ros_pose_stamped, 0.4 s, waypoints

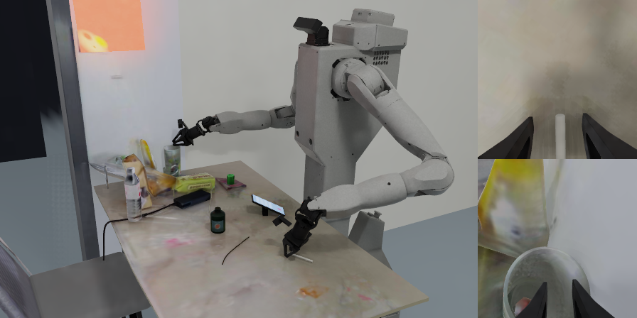R 572 -579 177, 82 -33 -47, -16 -92 36, 21. L 363 350 13, 21 -31 -93, -82 -57 0, 41. Camera 1059 1694 926, -33 -88 -34, -94 35 0
right_pose: {position: {x: 0.5715, y: -0.5787, z: 0.1766}, orientation: {x: 0.858, y: 0.015, z: 0.473, w: 0.200}}
right_gripper: {position: 0.0212}
left_pose: {position: {x: 0.3627, y: 0.3497, z: 0.0134}, orientation: {x: 0.868, y: -0.457, z: 0.170, w: 0.091}}
left_gripper: {position: 0.0407}

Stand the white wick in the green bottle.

right_pose: {position: {x: 0.5715, y: -0.5786, z: 0.1765}, orientation: {x: 0.858, y: 0.015, z: 0.473, w: 0.199}}
right_gripper: {position: 0.0224}
left_pose: {position: {x: 0.3606, y: 0.3490, z: 0.0107}, orientation: {x: 0.868, y: -0.457, z: 0.169, w: 0.092}}
left_gripper: {position: 0.0373}
